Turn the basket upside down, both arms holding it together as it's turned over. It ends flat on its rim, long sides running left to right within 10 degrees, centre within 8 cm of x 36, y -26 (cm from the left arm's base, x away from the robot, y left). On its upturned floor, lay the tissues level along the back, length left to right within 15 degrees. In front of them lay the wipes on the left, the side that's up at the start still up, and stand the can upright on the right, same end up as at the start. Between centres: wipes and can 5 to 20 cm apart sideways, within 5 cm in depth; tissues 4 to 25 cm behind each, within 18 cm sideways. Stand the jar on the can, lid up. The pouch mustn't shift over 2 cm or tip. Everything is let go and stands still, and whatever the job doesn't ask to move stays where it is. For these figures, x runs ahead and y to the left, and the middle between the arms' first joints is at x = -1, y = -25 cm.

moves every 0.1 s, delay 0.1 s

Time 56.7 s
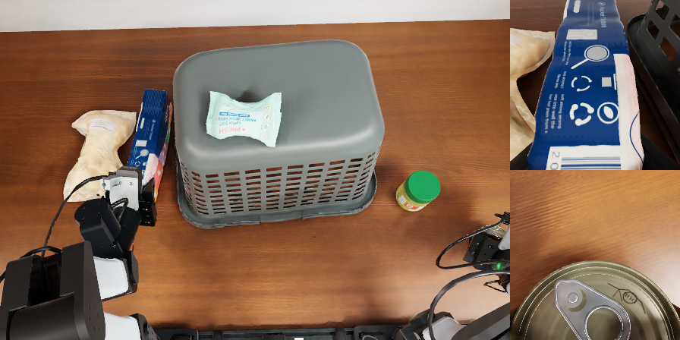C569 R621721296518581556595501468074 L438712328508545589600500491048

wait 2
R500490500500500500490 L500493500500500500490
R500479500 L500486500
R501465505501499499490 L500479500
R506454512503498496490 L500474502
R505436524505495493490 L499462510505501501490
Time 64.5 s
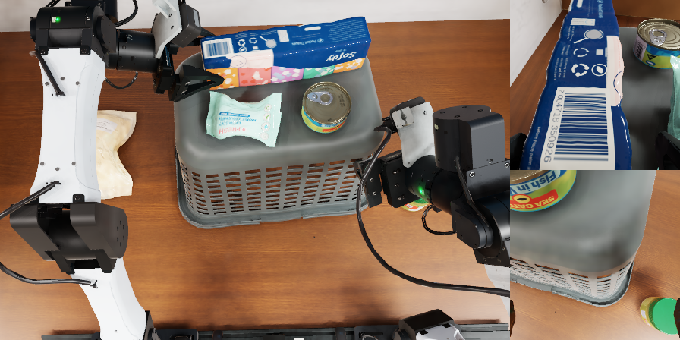C569 R554657314480577561595501530097 L483640352590540518521499402077

R553565493505518500500 L470498494501493498500
R547567494506516500500 L470499496501493500500
R543568494506514500500 L471500496501493501500
R535562493505511500500 L473501498500493502500
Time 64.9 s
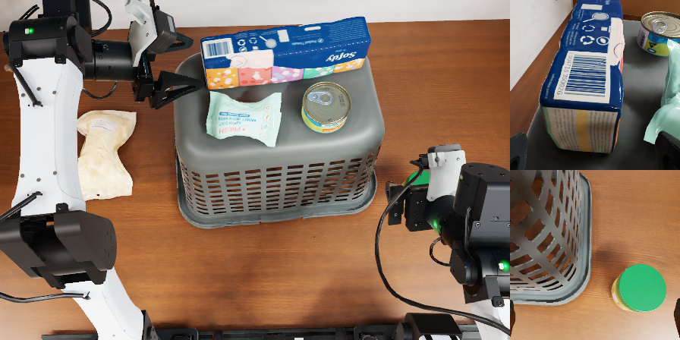C569 R571678312494572569600500508097 L476641350588540524527499404077

R530557494504509500500 L473504498499493503500
R521546495504506501500 L475504499498493503500
R516539495503504501500 L477504499498494503500
R508521497 L483503499498495502500
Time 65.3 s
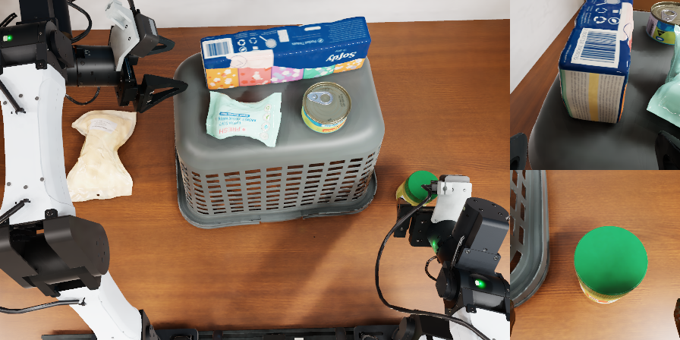C569 R581697309504569573600500495097 L469641350586542529532499405077

R503507499 L489502500499497501500
R501498502 L492501499
R501496503503499499500 L493500500
R501497503 L493500500
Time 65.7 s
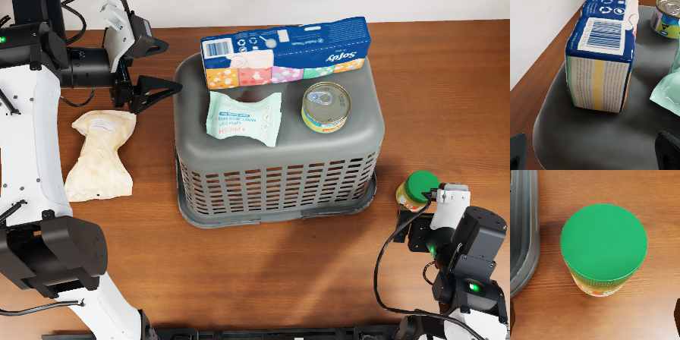C569 R582702308504569573600501493097 L467642350585544530534499406077

R501497502 L493500500
R501498501 L494500500
L497500499
hold
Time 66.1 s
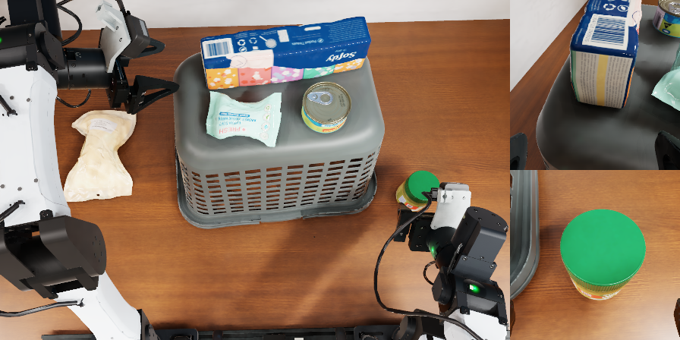C569 R582701309504567574600500494097 L466642350584544531535499406077

hold
hold
hold
R503509511
R505518522
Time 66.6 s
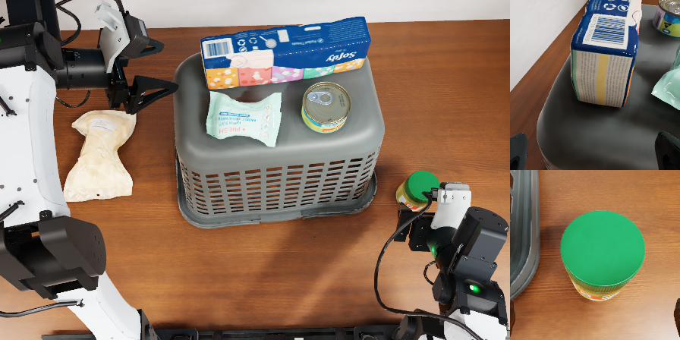C569 R583700310505565575600500494097 L466642350584544531535499406077

R504531525496500501500
R501539522494500502500
R500534519495500502500
R499530516496501501500
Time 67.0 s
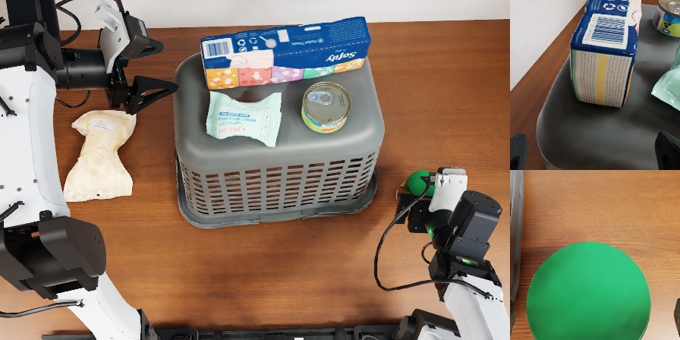C569 R585708320504564576600499495097 L466642350584544531535499406077

R498523511496501501500
R498519507496502501500
R499510504497502501500
R499505503
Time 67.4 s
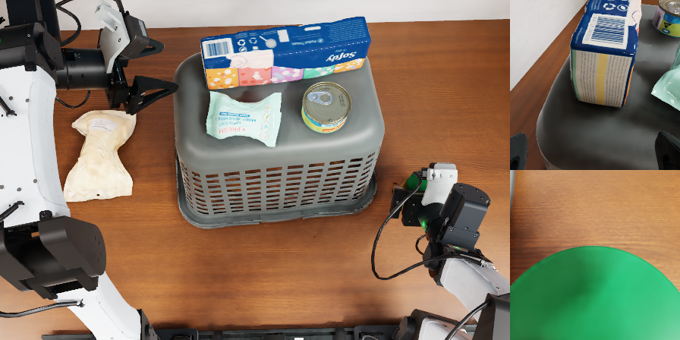C569 R585715324502566575600501496097 L466642350584544531535499406077

R500501503499502500495
R500501503499502500495
R500501503499502500490
R500500503499502500490
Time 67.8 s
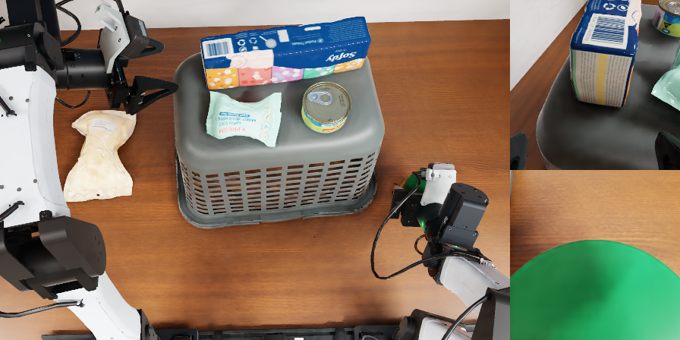C569 R584716323502567574600501496091 L466642350584544531535499406077

R501499503500502499490
R502498504501501499490
R502498503501501499490
R501497503501500500490
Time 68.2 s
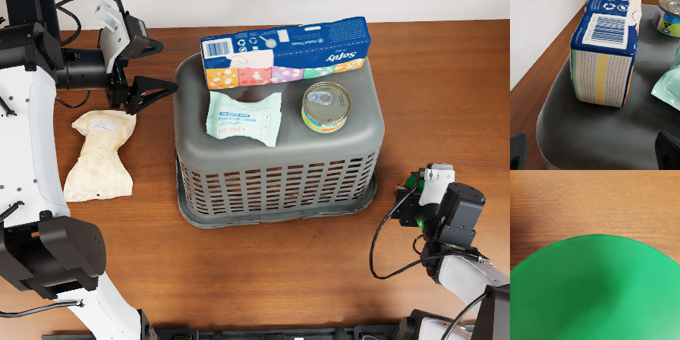C569 R584717323504568573600501494073 L466642350584544531535499406077

R501496503501500500490
R500497503501500500490
R500498502501500500490
R500498502501500500495
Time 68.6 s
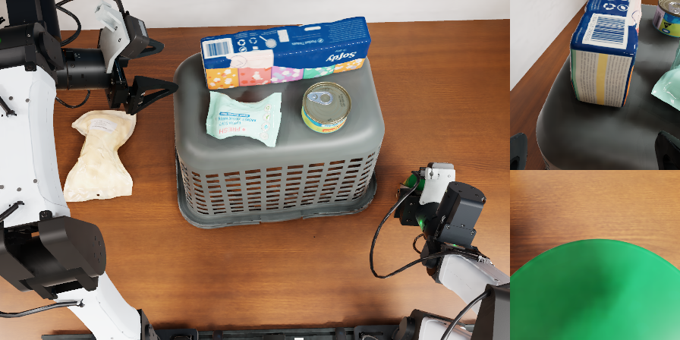C569 R585716324504568574600501494066 L466642350584544531535499406077

R500498502501499500495
R500498502501499500495
R500498502501499500505
R500498501
R501498501
R501498501
R500498501
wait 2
R500491501500500500490
R499482501
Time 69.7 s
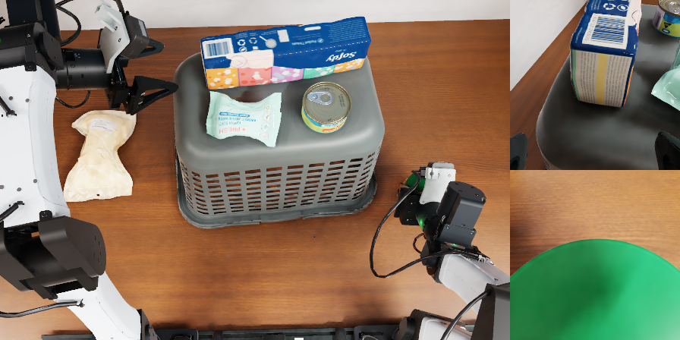C569 R585716324504568573600501494066 L466642350584544531535499406077

R500473502
R501467505503500499490
R499456508503499499490
R497446511502498499490
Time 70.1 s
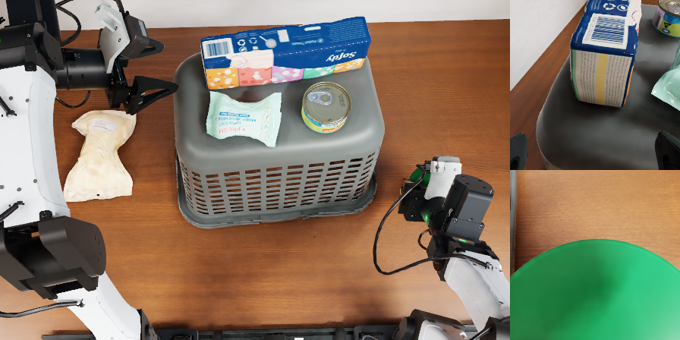C569 R585707324503570572600501494066 L466642350584544531535499406077

R494430515503497499490
R491421517504496499490
R489418515504496499490
R488419513504496499490
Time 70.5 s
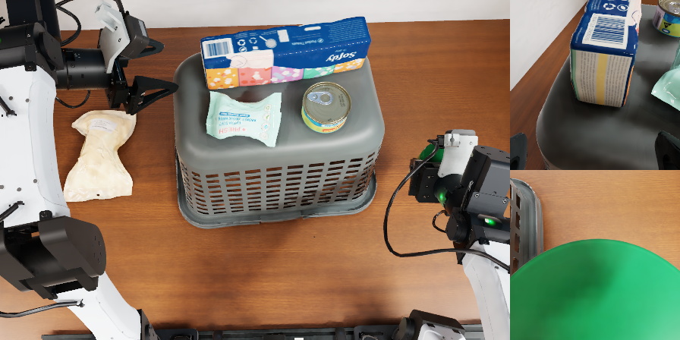C569 R582684329500570572600501498066 L466642350584544531535499406077

R485421510504496499490
R484422508503496499490
R480427507501496499490
R478431508500496500490
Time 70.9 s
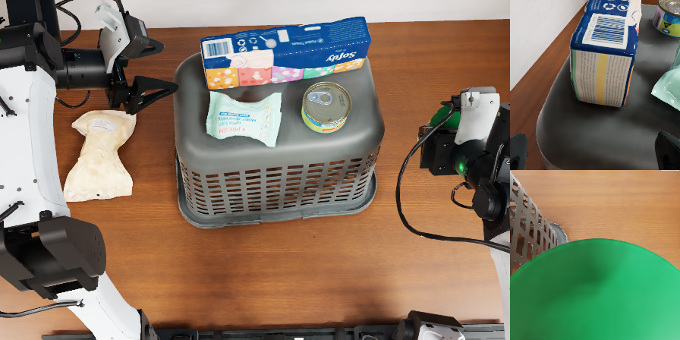C569 R577659332496568574600501505066 L466642350584544531535499406077

R469436508501495500490
R462440507501495500490
R449452507501494501490
R443461508501494501490
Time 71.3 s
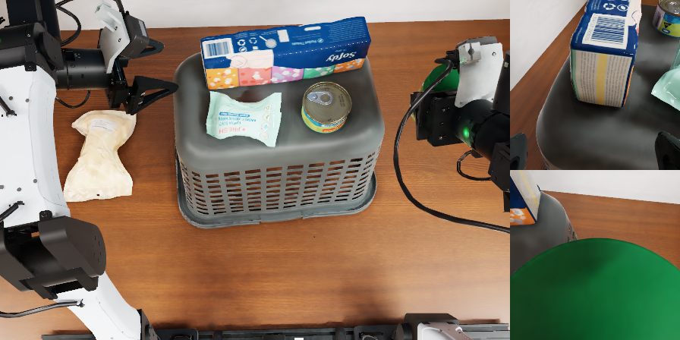C569 R564635334488566574599500516066 L466642350584544531535499406077

R440480508500495501490
R440493509498497501490
R448506508497500500490
R455513509497501499490
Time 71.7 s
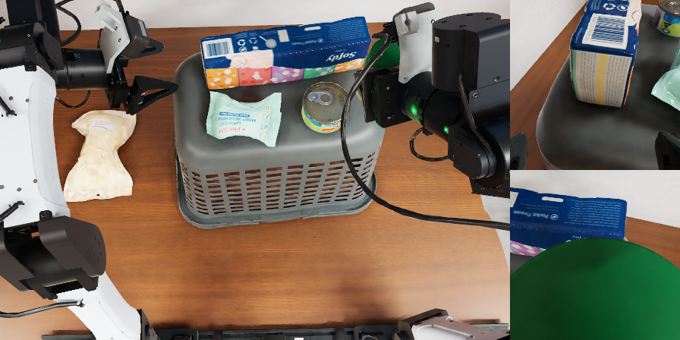C569 R540627337477565573595501530066 L466642350584544531535499406077

R467515507497503498490
R474511507499504499490
R487506505500505499490
R497502504500505500490
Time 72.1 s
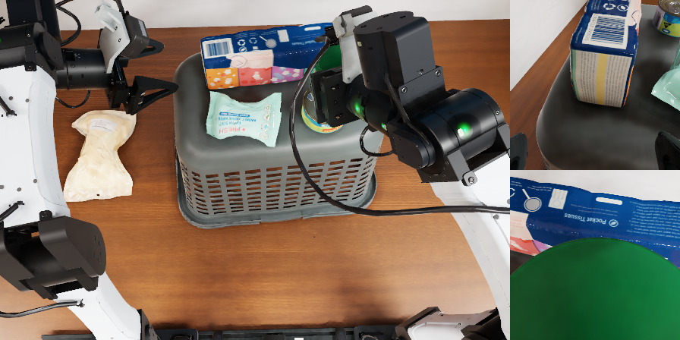C569 R526632338475567570594501533066 L466642350584544531535499406077

R503500503500505499490
R504500502500504499490
R503502502500503499490
R503503501499503499490
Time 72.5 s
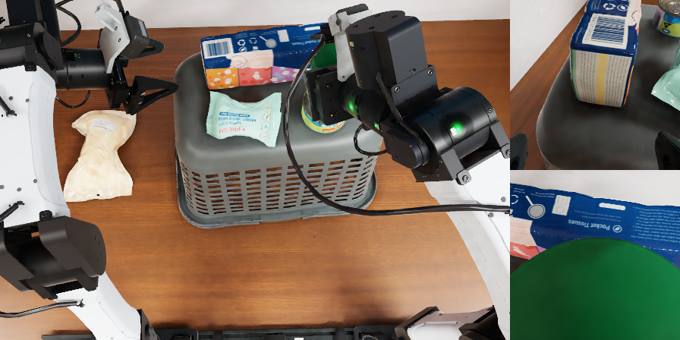C569 R526631339476567571595501531066 L466642350584544531535499406077

R502503501
R501503501
hold
hold
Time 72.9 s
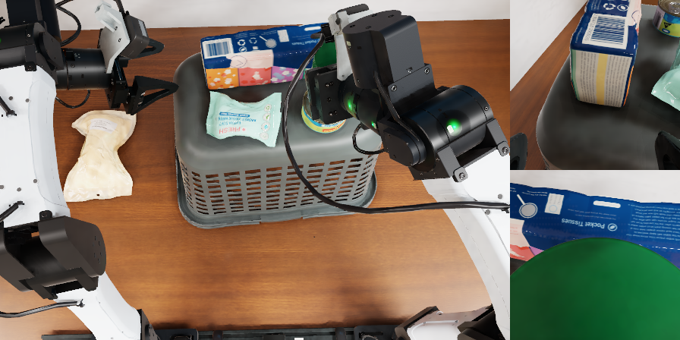C569 R527632339478567571596500529066 L466642350584544531535499406077

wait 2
R500505498
R500512496
R500516496
R502518494
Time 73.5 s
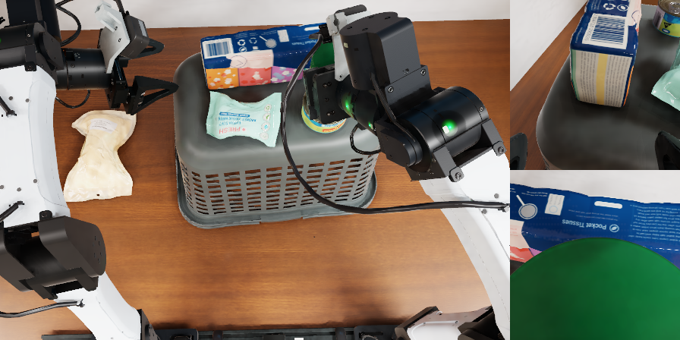C569 R526633340478567571596500529066 L465642350584544531535499406077

R503511494
R503506493
R503503494501500501527
R503501495501500501527
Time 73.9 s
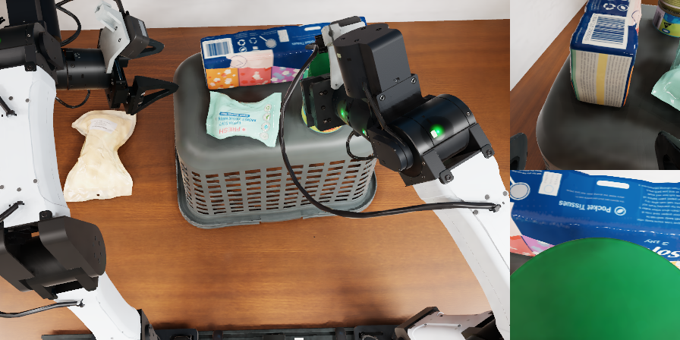C569 R526637340479568570596500529071 L465642350584544531535499406078

R504503494500500500516
R503507495
R503509496
R502507497
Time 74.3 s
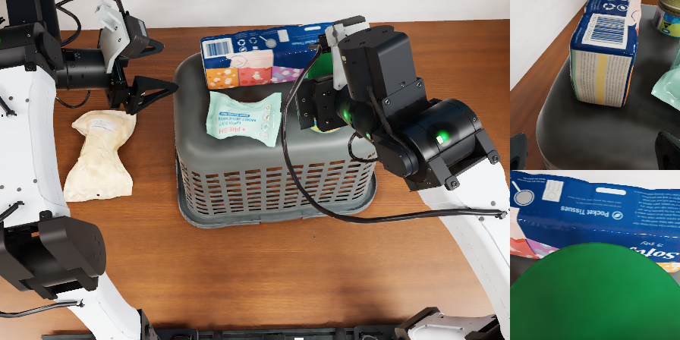C569 R526636339478567571596501529092 L465642350584544531535499406078

R501505498
R501502499
hold
hold
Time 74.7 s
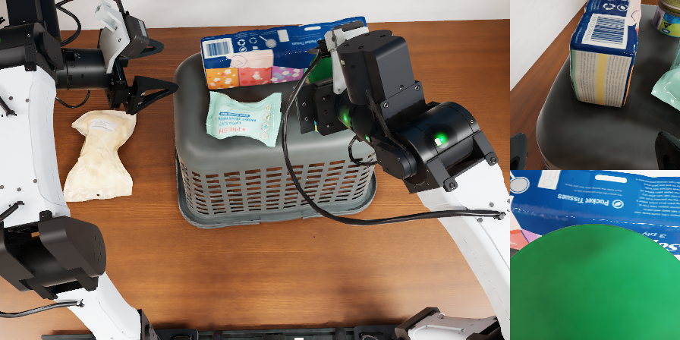C569 R526637338479568571596500529092 L465642350584544531535499406078

hold
R503494492
R505489483
R508484475
R507480473
R509483469
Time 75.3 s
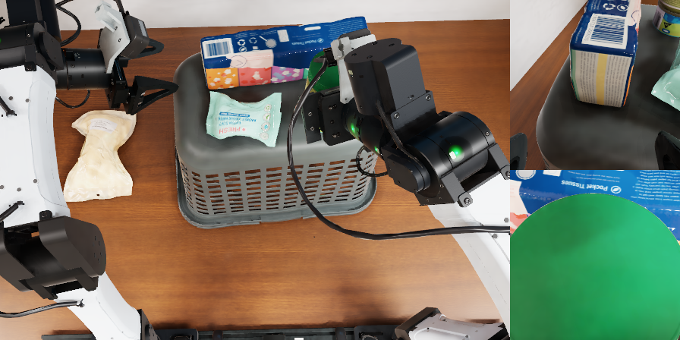C569 R528635332478569569596500530092 L465642350584544531535499406078

R511486465503501501500
R512492464
R513501466
R508506481498502499500
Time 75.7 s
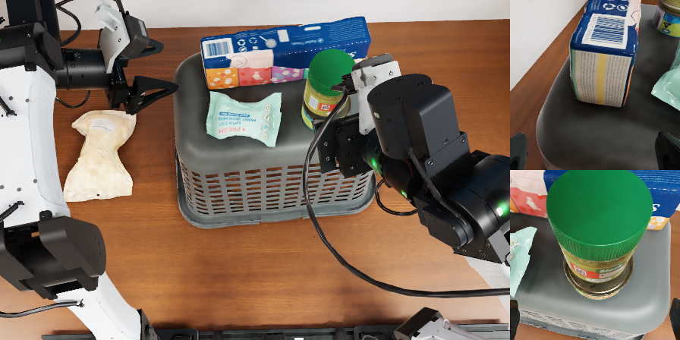C569 R531630320476565572595501531092 L465642350584544531535499406078

R504507493498502498500
R501507501498502498500
R500507501498501498500
R500506501
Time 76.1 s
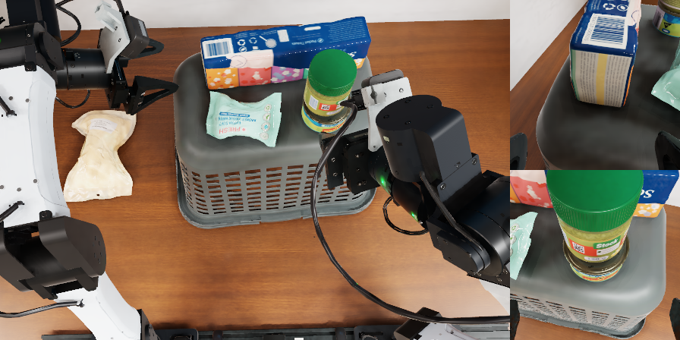C569 R533631317477565572596501530092 L465642350584544531535499406078

R499505501
R499504501
R499504501
R499503501
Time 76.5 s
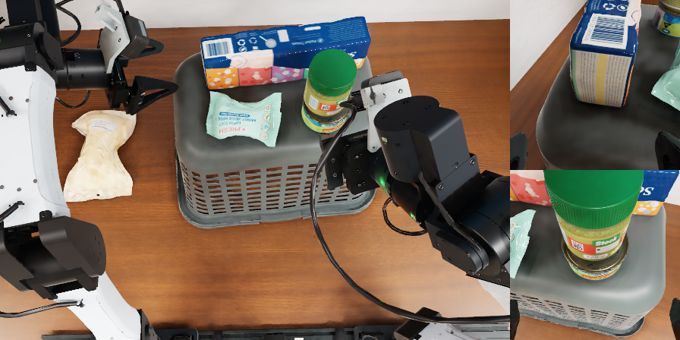C569 R533631316478566572596501529092 L465642350584544531535499406078

R499502501
hold
hold
hold
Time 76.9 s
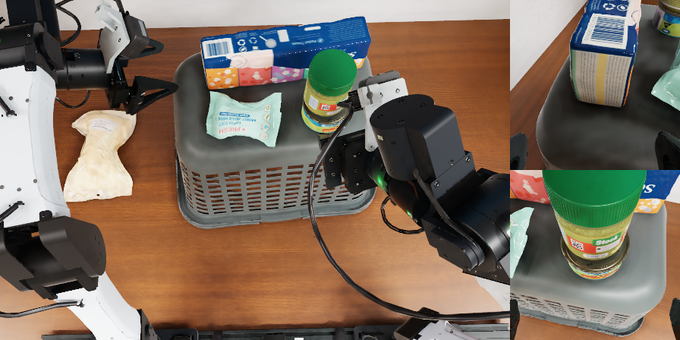C569 R533632317478567571596500529092 L465642350584544531535499406078

hold
hold
hold
hold
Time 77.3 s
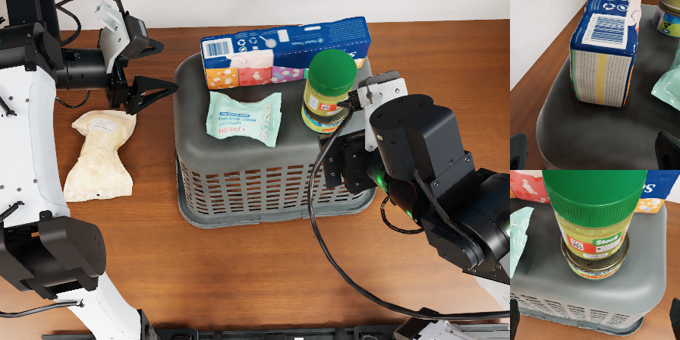C569 R533632317478567571596500529092 L465642350584544531535499406078

hold
hold
hold
hold
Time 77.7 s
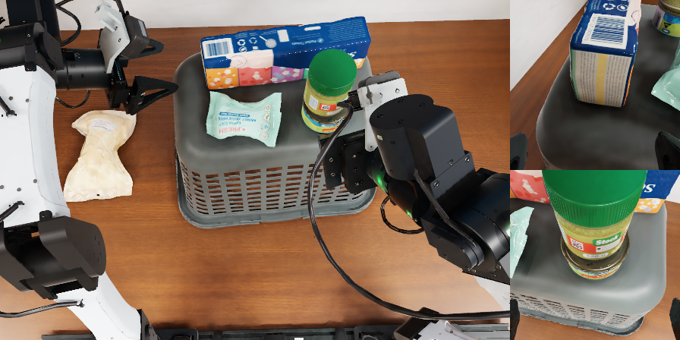C569 R533632317478567571596500529092 L465642350584544531535499406078

hold
hold
hold
hold
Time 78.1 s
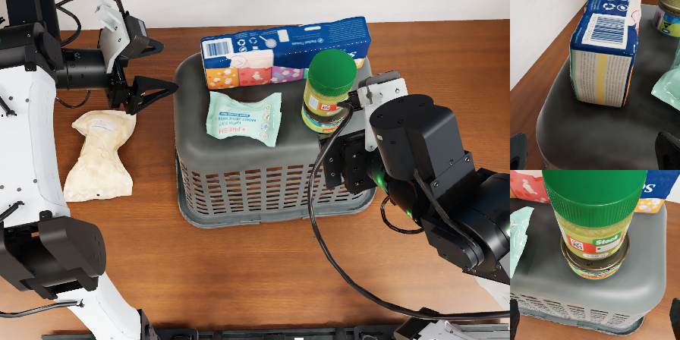C569 R533632317478567571596500529092 L465642350584544531535499406078

done
